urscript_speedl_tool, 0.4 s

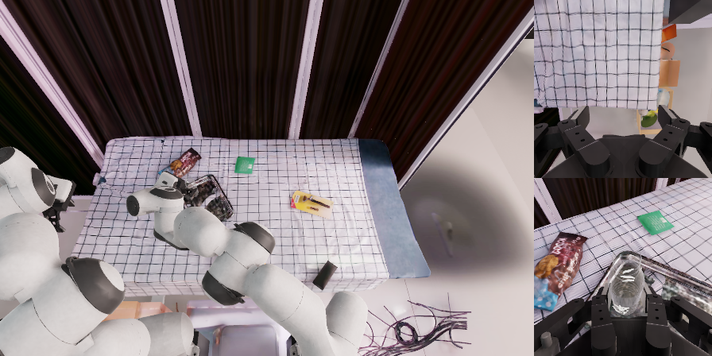R -298 1135 690, 36 68 64, 87 0 -49, 36. L -633 943 452, -1 100 -1, 0 -1 -100, 85. Camera 1237, 2 84 55, 100 -3 0

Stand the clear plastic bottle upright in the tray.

speedl(in_tool([-0.029, -0.005, 0.031, 0.00, 0.00, 0.00]), a=5) # right
rq_move(255) # right
speedl(in_tool([0.000, 0.000, 0.000, 0.00, 0.00, 0.00]), a=5) # left
rq_move(0) # left
